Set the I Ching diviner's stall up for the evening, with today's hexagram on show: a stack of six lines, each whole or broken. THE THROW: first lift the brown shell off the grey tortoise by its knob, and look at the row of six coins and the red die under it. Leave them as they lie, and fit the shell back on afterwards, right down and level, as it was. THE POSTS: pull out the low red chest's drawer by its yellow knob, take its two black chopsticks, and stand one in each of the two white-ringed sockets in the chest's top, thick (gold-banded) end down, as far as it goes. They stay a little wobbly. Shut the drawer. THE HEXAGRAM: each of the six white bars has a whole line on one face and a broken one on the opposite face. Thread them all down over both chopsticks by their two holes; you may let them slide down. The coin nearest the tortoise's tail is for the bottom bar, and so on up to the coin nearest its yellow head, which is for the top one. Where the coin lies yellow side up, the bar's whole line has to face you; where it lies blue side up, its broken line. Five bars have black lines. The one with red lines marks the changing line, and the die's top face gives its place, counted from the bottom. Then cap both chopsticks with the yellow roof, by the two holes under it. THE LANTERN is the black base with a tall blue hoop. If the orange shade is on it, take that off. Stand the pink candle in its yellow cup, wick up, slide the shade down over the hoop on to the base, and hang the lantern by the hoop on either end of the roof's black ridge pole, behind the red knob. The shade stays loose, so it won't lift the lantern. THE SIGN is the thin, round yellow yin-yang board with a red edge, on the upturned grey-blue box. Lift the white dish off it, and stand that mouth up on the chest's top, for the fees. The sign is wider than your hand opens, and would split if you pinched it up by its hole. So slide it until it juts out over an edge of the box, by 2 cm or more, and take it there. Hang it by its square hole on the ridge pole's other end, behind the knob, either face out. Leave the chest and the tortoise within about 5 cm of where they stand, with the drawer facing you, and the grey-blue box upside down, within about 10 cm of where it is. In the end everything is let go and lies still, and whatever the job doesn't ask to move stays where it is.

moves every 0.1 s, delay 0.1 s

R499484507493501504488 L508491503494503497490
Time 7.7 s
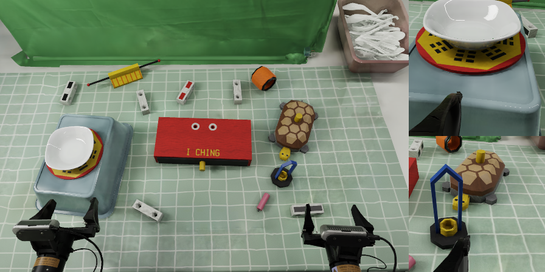C563 R569681295507534594599490496099 L417679300501528596600492501100

R499468515487503507488 L516483507488507494490
R499458524485504509481 L522478511484508492484
R498458530486505509487 L524478513484508492489
R498469527488504508494 L521484511486507494494
R498476531488505506487 L522487513486506495489
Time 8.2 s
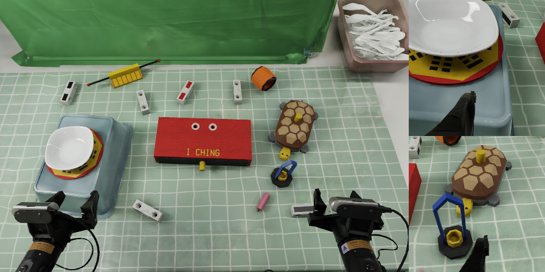C563 R569669303506553585600500493076 L424672303512544589599484494081

R498480536487505505487 L524489515485505495489
R499482538488505504493 L523489516485504496494
R499486541489505503487 L523491518486502498489
R497491542489505503488 L525493521486502499489
R497494544490506504494 L526495522485502499494
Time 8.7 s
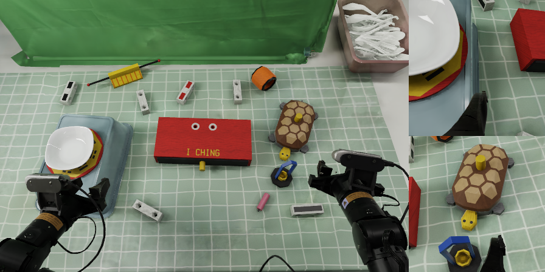C563 R569663318507568573599505485052 L434668310521560577597478491061

R496499544490506503489 L530498523485503500489
R495503545491506502490 L534501522485503500489
R495506545490506502495 L536504522485502500494
R497503530494504501500 L524503514490501500500
R497506529495503500500 L525506513491500501489
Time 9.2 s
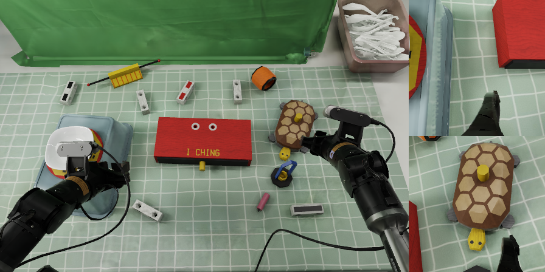C563 R567667335510580560597507475042 L447668319523575562597477491049

R496511532494503500500 L530510514490501503489
R495515540493505500500 L536510518489501503494
R496509529495503500500 L525508513492500503500
R496512527495504500500 L525511510493500503500
R496516529495504500500 L530514510493500504500
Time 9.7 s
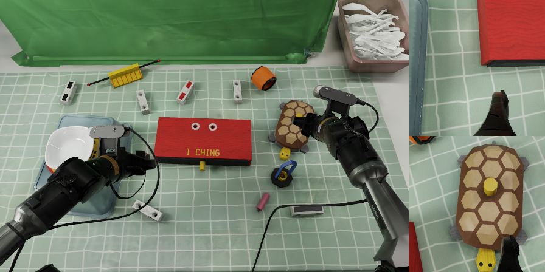C563 R566673346512585552595505470042 L458672324521582553598480493041

R494522535494505500500 L536517513491500505500
R496515525496503499500 L525513509494500504500
R496516524496503499500 L525514506494500504500
R495520526495504499500 L529518505494500505500
R494526531494505499500 L536522506493499506500
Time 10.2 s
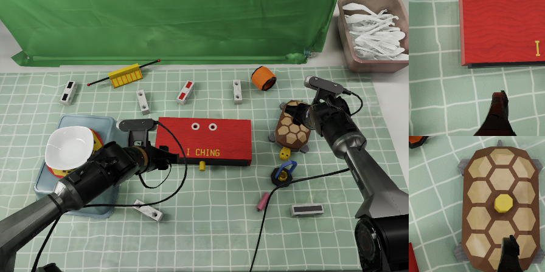C563 R565682357514589544593503464042 L470678328516588545599485493041

R496518522496503499500 L525516504495499504500
R498508512 L524517502496499504500
R499499506 L527520501496499505500
R500496504 L531523501496500506500
R500496504 L523518500497500505500
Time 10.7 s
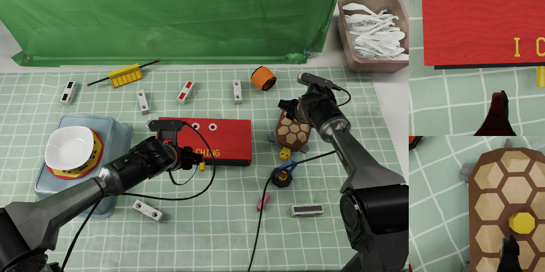C563 R564688361516591539592501461042 L482687329510591539599491494041

R500497503 L518516499498499504500
R500497503 L516514499498499504500
R499499502 L515514499498499504500
L513512498498499504500
L511510498499499503500
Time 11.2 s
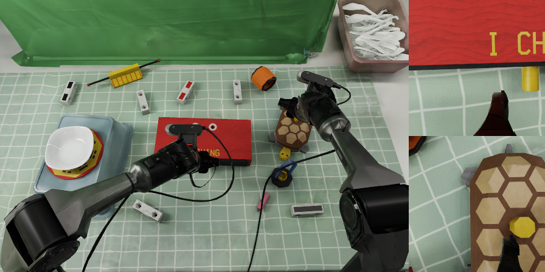C563 R564687362516590540592501461042 L489693329506593537600496495041

L509508498
L508507499499500502500
L507506499
L507506499499500502500
L507506498
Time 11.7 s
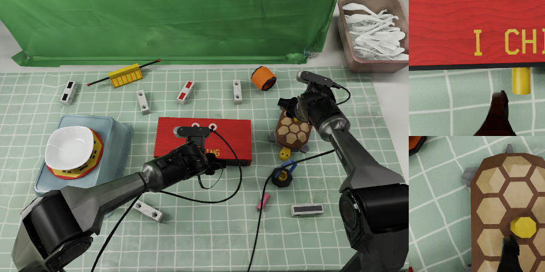C563 R564687362516590540592501461042 L493695329505593536600497494041

L505505498
L503503498
L501501499
hold
hold
hold
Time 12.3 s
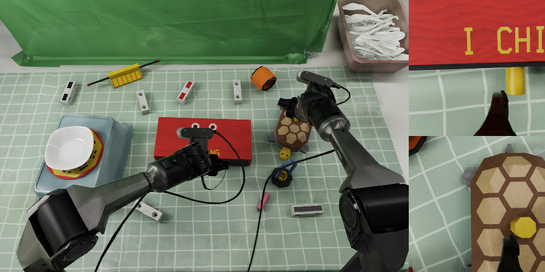C563 R564687362516590540592501461042 L494696328504593536600497494041

hold
hold
R501509503
R501516506
R500518508500500499500
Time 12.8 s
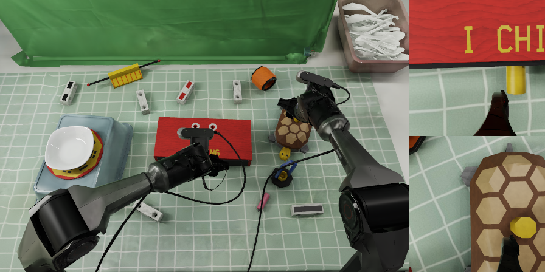C563 R564689363517591539592500461042 L494696328504593536600498495041

R500517508
R501514508
R501511508
R501509507
R500506505
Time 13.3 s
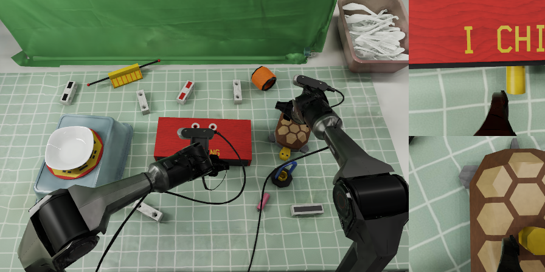C563 R564695365518591538592498461042 L494696328504593536600498495041

R500505505
R501506506
R501508506
R501506506
R502502505
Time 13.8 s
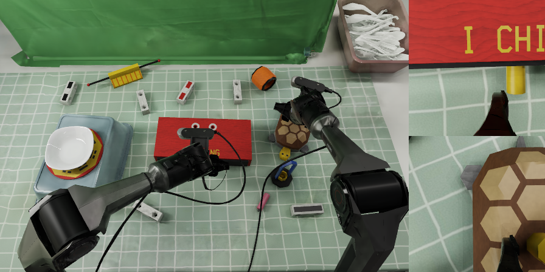C563 R564698366517591538592498462042 L494696328504593536600498495041

R502500504
R502499504
R502499503
R502499503501500501460
R502499502501500501460
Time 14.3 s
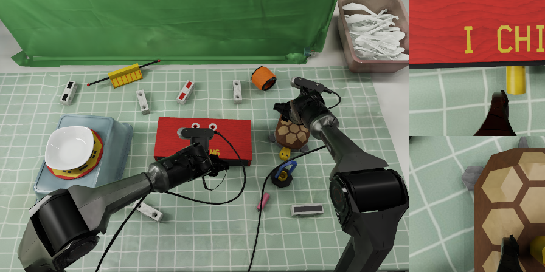C563 R564698366517590539592499462022 L494696328504593536600498495041

R501499501501500500473
R499500501500499500482
R499500500500499500482
R499500500500499500482
hold
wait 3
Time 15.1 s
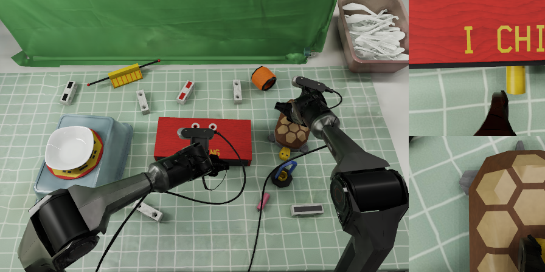C563 R565698367517590539592499462018 L494696328504593536600498495041

R499492500
R500483499
R500471499
R500459499
R501449498
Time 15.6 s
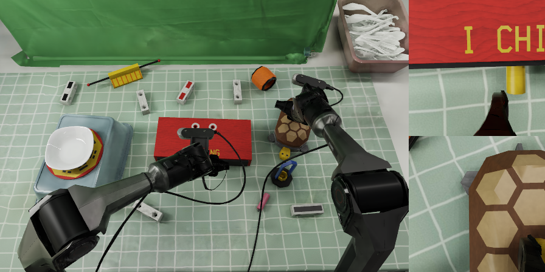C563 R564691367516590540593499463018 L494696328504593536600498495041

R501446496
R502444495
R502444494
R502461494
R501479494
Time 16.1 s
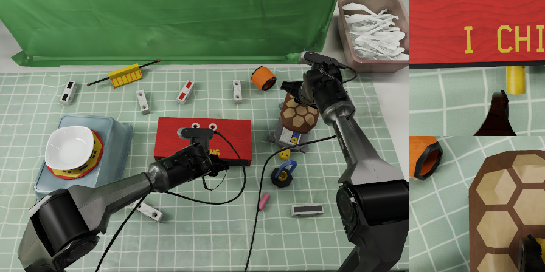C563 R564672368516590540593500463018 L494696328504593536600498495041

R501492495
R501495496
R501495497
R501495497
R501496497
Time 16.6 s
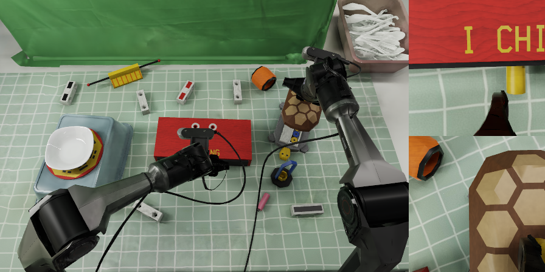C563 R564671367517590539593499463018 L494696328504593536600498495041

R501496498
R500497499
R500498500
hold
hold
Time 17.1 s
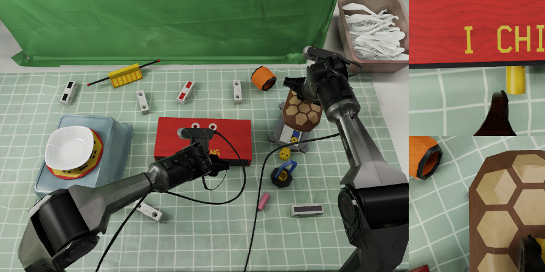C563 R564670367517590539593499463018 L494696328504593536600498495041

hold
R502487500
R504473499
R504477499
R504488499
R503499499
R502502499
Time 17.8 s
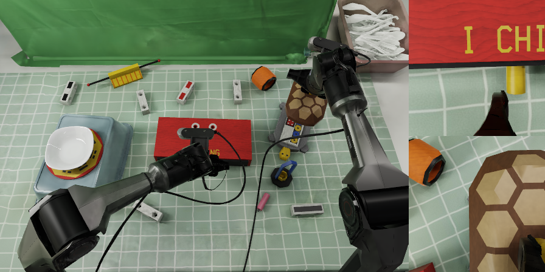C563 R565663367517590540592500462018 L494696328504593536600498495041

R502502500
R502502500
R502502500
R501502500
R500502500
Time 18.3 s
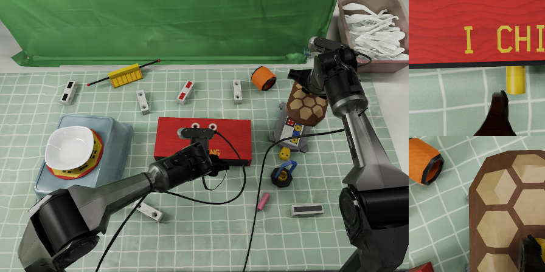C563 R566663367517590540593499462018 L494696328504593536600498495041

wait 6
R499516500
R499531500
R499530501
R498532503502501501490
R499534505
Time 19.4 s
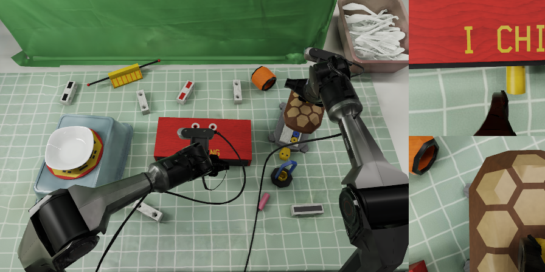C563 R565673365516591537593499463018 L494696328504593536600498495041

R499528504
R499531504502500501490
R499532504
R499528504
R500526504
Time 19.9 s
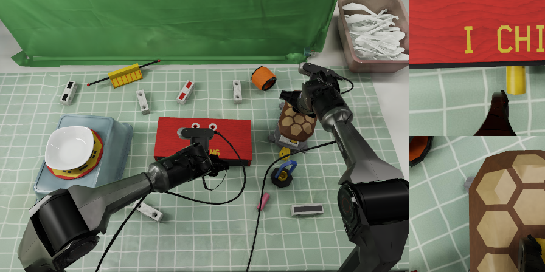C563 R564687365515591538593501463018 L494696328504593536600498495041

R501522503
R501519503
R501513503
R501510503
R500509503
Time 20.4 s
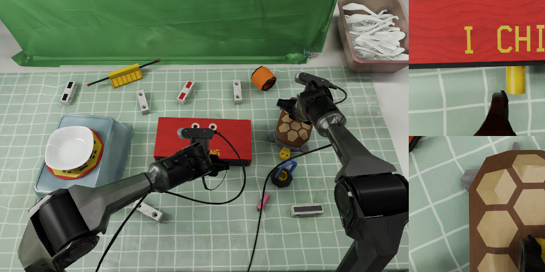C563 R564694366515591538593501462018 L494696328504593536600498495041

R500510502
R500510502
R500510502
R500506502
R500506502
